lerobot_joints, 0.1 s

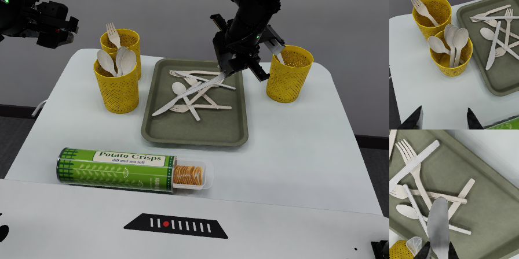R joints 31 114 82 -41 -3 86, 373 -70 111, 19 21 -96, -79 -54 -28, 15. L joints -19 51 44 -37 -1 0, 263 209 246, 64 -23 -73, -34 -94 0, 35. Camera -166 -13 507, 68 0 -73, 4 -100 3
{"right_j1.pos": 31.1, "right_j2.pos": 114.3, "right_j3.pos": 82.5, "right_j4.pos": -40.8, "right_j5.pos": -3.4, "right_j6.pos": 85.8, "right_grip.pos": 17, "left_j1.pos": -18.7, "left_j2.pos": 51.1, "left_j3.pos": 44.1, "left_j4.pos": -37.3, "left_j5.pos": -0.8, "left_j6.pos": -0.2, "left_grip.pos": 40}

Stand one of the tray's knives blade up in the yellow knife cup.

{"right_j1.pos": 30.1, "right_j2.pos": 110.3, "right_j3.pos": 78.8, "right_j4.pos": -36.6, "right_j5.pos": -0.4, "right_j6.pos": 76.7, "right_grip.pos": 0, "left_j1.pos": -18.7, "left_j2.pos": 51.1, "left_j3.pos": 44.1, "left_j4.pos": -37.3, "left_j5.pos": -0.8, "left_j6.pos": -0.2, "left_grip.pos": 41}
